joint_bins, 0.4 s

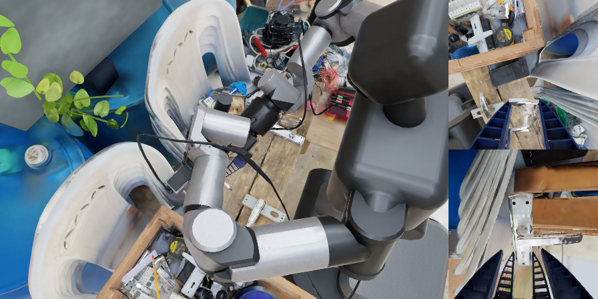R joints -44 -45 67 -116 165 -25 -60, 360 101 261, 41 79 -47, -91 41 -10, 56. L joints -89 52 -80 -108 77 90 -54, 381 156 274, 17 23 -96, 92 -39 7, 36. Camera 196 433 1295, 14 -36 -92, -94 -35 0

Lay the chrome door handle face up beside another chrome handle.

138 148 116 141 119 121 101 142 128 128 128 128 128 128 128 0
